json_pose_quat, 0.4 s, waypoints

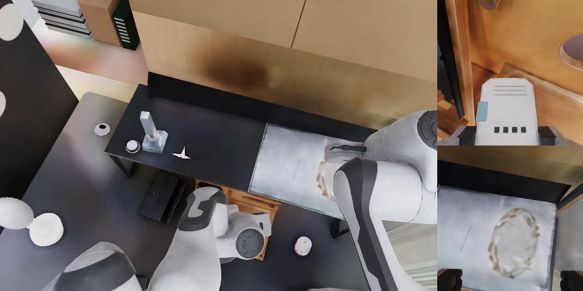R 330 -313 433, 23 -1 -97, -2 -100 0, 78. L 247 -36 103, 40 11 -91, 23 -97 -1, 43. Camera 8 6 1133, 43 2 -90, 8 -100 1
{"right": {"position": [0.330, -0.313, 0.433], "rotation": [0.002, 0.993, -0.009, 0.118], "gripper": 0.078}, "left": {"position": [0.247, -0.036, 0.103], "rotation": [0.031, -0.971, -0.112, -0.207], "gripper": 0.043}}

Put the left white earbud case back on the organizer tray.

{"left": {"position": [0.268, -0.039, 0.093], "rotation": [0.027, -0.967, -0.098, -0.232], "gripper": 0.038}}
